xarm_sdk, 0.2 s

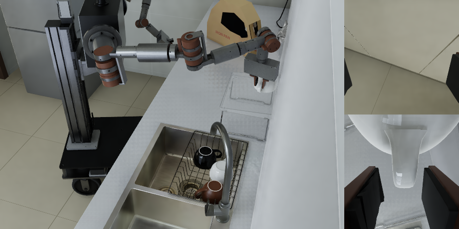R 804 -365 201, 13 19 -97, 82 -58 0, 29. L 446 550 -118, 69 0 -73, 0 -100 0, 72. Base. Head -49 40. Camera 351 -1738 1136, 3 78 -63, 100 -4 0
right.set_servo_cartesian([803.8, -364.9, 200.7, -179.9, -13.3, 54.6])
right.set_gripper_position(339)
left.set_servo_cartesian([446.4, 550.4, -117.7, 179.9, -43.5, 0.1])
left.set_gripper_position(850)
base.move(0.0, 0.0, 0.0)
head.move(-48.7, 40.1)

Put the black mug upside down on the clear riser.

right.set_servo_cartesian([798.9, -371.3, 227.2, -180.0, -14.0, 51.5])
right.set_gripper_position(331)
left.set_servo_cartesian([446.6, 550.5, -117.6, 179.9, -43.6, 0.1])
head.move(-48.6, 40.0)
